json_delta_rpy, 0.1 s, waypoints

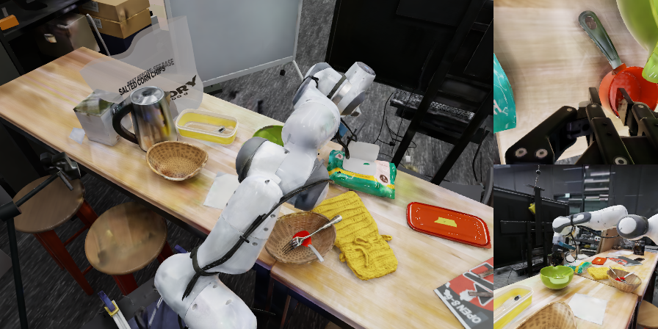R 686 263 41, -20 29 -94, -22 92 33, 24. Camera -95 -254 860, 45 52 -73, 75 -66 0

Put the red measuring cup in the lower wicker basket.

{"arm": {"position": {"x": -3.9, "y": 6.7, "z": -13.8}, "rotation": {"roll": 0.1, "pitch": -1.1, "yaw": -0.9}, "grip": 0.26}}
